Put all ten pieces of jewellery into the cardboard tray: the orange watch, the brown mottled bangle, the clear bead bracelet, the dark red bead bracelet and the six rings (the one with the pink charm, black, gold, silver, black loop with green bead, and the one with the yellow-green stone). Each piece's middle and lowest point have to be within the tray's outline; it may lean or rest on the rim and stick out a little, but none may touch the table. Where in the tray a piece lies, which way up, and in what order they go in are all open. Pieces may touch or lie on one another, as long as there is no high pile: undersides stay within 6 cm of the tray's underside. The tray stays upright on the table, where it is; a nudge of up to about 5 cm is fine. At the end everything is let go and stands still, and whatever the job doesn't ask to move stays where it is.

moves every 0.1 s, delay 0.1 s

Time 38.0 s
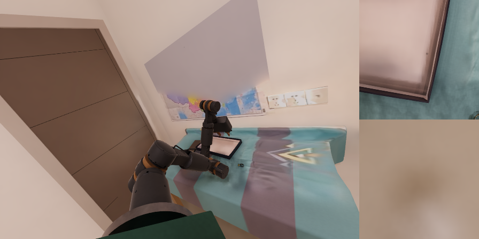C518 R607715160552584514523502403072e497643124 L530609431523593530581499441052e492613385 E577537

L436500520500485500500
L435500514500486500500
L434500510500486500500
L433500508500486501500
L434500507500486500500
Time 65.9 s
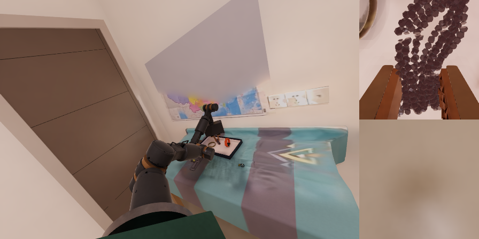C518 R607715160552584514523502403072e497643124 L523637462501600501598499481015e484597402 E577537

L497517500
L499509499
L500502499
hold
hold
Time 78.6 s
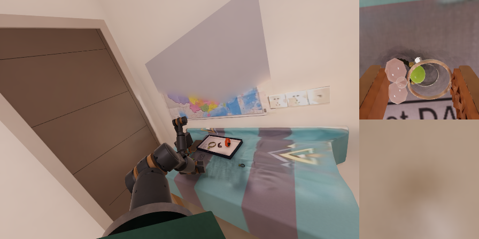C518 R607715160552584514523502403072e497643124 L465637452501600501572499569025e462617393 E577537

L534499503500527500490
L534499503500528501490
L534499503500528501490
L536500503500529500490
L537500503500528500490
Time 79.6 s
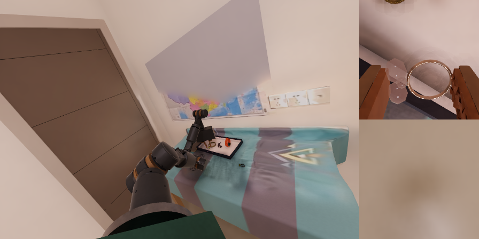C518 R607715160552584514523502403072e497643124 L503638455501600500597499477025e468608400 E577537

L508524501500508501490
L502522500500503500490
L500517499
L499509499
L499502500
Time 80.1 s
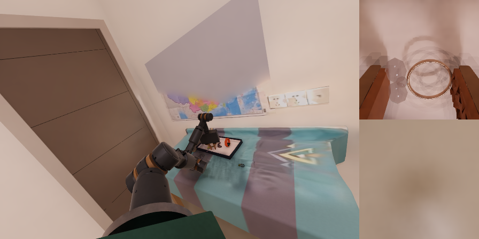C518 R607715160552584514523502403072e497643124 L509647456501600501592499460025e468609399 E577537

hold
hold
L500500500500500500514
L500500500500500500512
L500500500500500500506
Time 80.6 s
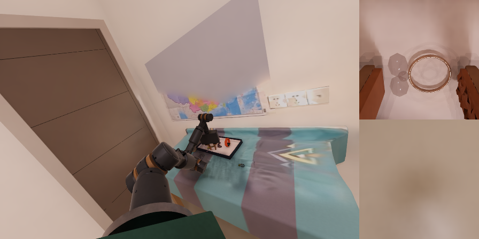C518 R607715160552584514523502403072e497643124 L509647456501600500592499460033e468610399 E577537

hold
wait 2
L500484500
L499468499
L478471496501505500500
L455482492500509500500
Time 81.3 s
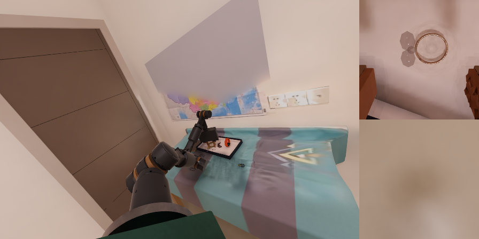C518 R607715160552584514523502403072e497643124 L507640455501600501591499458037e467608400 E577537

L442494489500510501500
L440500489501511501500
L438504488500512501500
L438505488500512500500
L449509490500508500500
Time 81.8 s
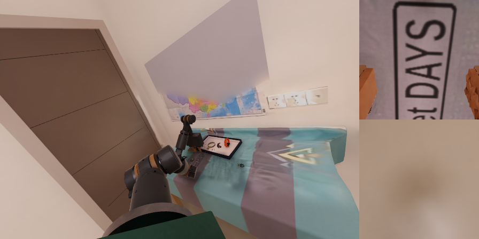C518 R607715160552584514523502403072e497643124 L477637449501600501580500440037e449614396 E577537

L461513492500503501500
L479509495
L494503499
hold
hold
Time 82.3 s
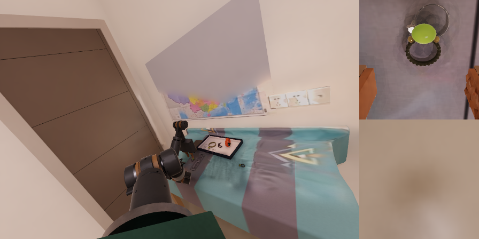C518 R607715160552584514523502403072e497643124 L464640446500600501576501436037e440618392 E577537

hold
L502508501500504500500
L503516502500508499500
L501516500500505500500
L500512500
L500510500
L500510499
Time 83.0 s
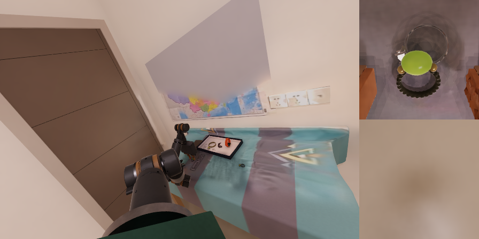C518 R607715160552584514523502403072e497643124 L465647447501600501572500430037e438620389 E577537

L500506499
hold
L500500500499500500474
L501500500500500500474
L501500500500500500483
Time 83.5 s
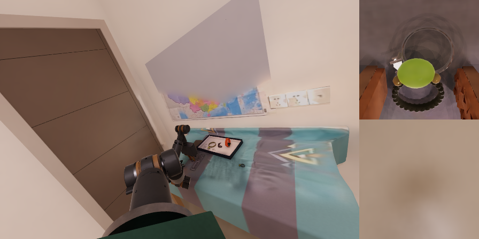C518 R607715160552584514523502403072e497643124 L465649446501600501572500430023e437621388 E577537

L500500500500500500492
L500500501500500500492
L500501500500500500492
L500496500
L500492500
L501486500
L501480501
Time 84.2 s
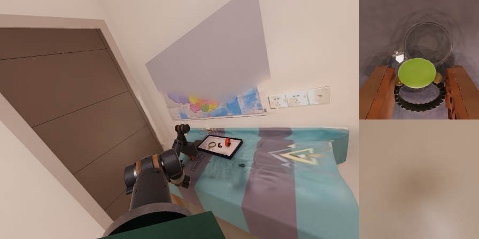C518 R607715160552584514523502403072e497643124 L465647446500600501571500430019e438620389 E577537

L501478501
L501479501
L500489501
L500496501
hold
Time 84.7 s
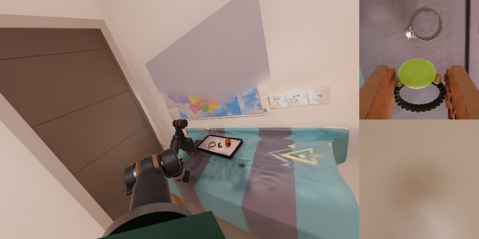C518 R607715160552584514523502403072e497643124 L465638447500600501571501430019e440617393 E577537

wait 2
L518498500
L536495500499500500490
L553496501499502499490
L563498501500503499490
L566499499500503500490
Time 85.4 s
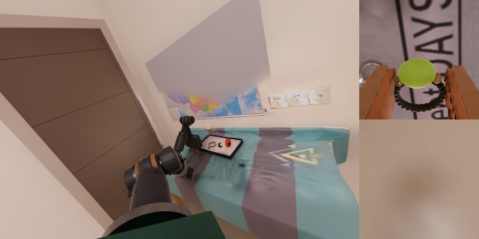C518 R607715160552584514523502403072e497643124 L478637447500600500571500430019e447615396 E577537

L567499499500503500490
L563500499500503500490
L559502498500503500490
L537514499
L516526499
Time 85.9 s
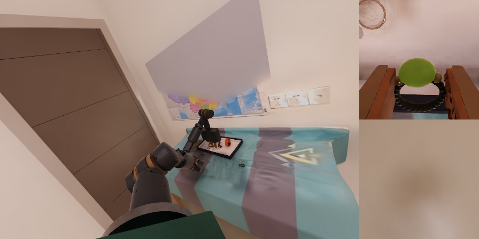C518 R607715160552584514523502403072e497643124 L512638447500600500568500426019e465608401 E577537

L505525499
L501519499
L500510499
L499503500
L500500500
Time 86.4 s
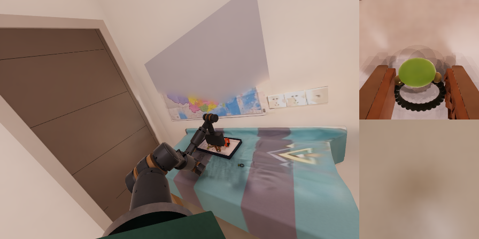C518 R607715160552584514523502403072e497643124 L517647446501600500568499426019e466610399 E577537

hold
L500500500500500500514
L499500500500500500512
L500500500500500500506
hold
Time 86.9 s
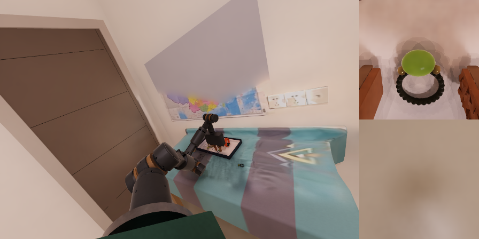C518 R607715160552584514523502403072e497643124 L517647446501600500568499426031e466610399 E577537

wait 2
L499483500
L498465500
L474471503501498499500
L449483504501495499500
L437495503501493500500
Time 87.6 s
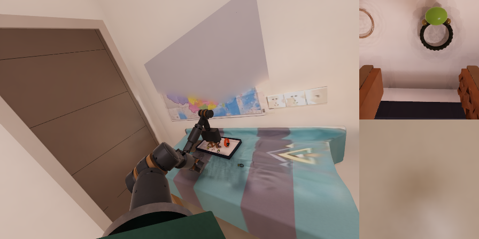C518 R607715160552584514523502403072e497643124 L509637447502600500569499428031e464609401 E577537

L434501504501492500500
L433504503500491501500
L433504503500491501500
L446509503500494500500
L458514502500497500500
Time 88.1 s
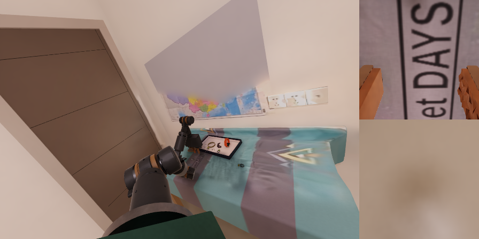C518 R607715160552584514523502403072e497643124 L475638448501600501579500438031e447615396 E577537

L478508501
L494502500
hold
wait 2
L501504500500514500500
L502507500500527500500
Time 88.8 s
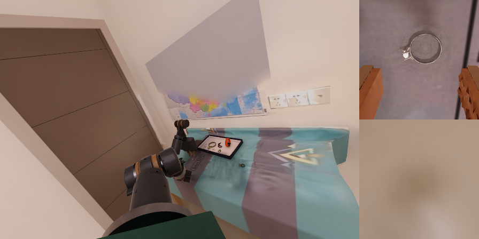C518 R607715160552584514523502403072e497643124 L467641448501600501577500436031e441617393 E577537

L500508500499530501500
L500509501499531501500
L500510501500523501500
L499511500500516501500
L499513499500509500500
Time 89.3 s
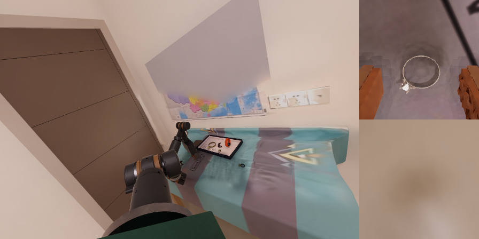C518 R607715160552584514523502403072e497643124 L468645449501600500536500407031e434615393 E577537

L499514499
L500508499
L500502500
L500500500500500500480
L500500500500500501480
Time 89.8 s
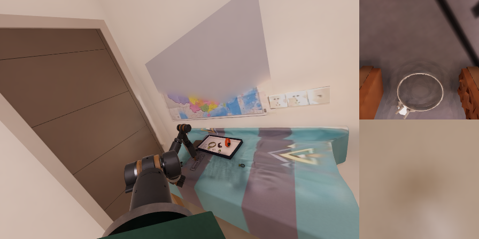C518 R607715160552584514523502403072e497643124 L469649449501600500531500405027e432616392 E577537

L500500500500500501488
L500500500500500500493
L500500500500500500493
L500501500500500500493
L500496500
L500492500
L500486500
L501481500
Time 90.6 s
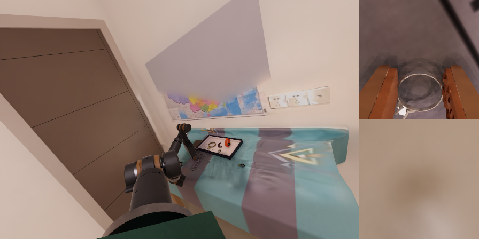C518 R607715160552584514523502403072e497643124 L468647449500600500531500405018e432615393 E577537

L501478501
L501478501
L501487501
L501496501
hold
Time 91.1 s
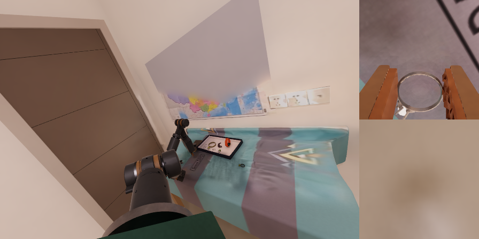C518 R607715160552584514523502403072e497643124 L468639449500600501531501405018e434612396 E577537

hold
L516498498500503500490
L533495495500506500490
L550495493500511500490
L561498491500514500490
L565499488500515500490
